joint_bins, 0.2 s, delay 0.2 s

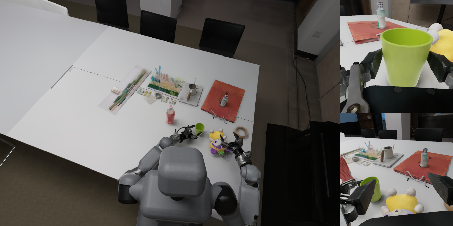R joints -97 63 73 135 38 -34 -26, 423 -324 222, 93 28 -26, 29 -95 3, 88. L joints 46 -76 10 -93 -16 10 16, 526 -163 68, 57 -81 -14, -82 -58 0, 70. Camera -130 38 1289, 54 2 -84, 8 -100 2

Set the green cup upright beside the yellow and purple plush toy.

128 128 128 128 128 128 128 255 127 128 128 128 128 129 128 255
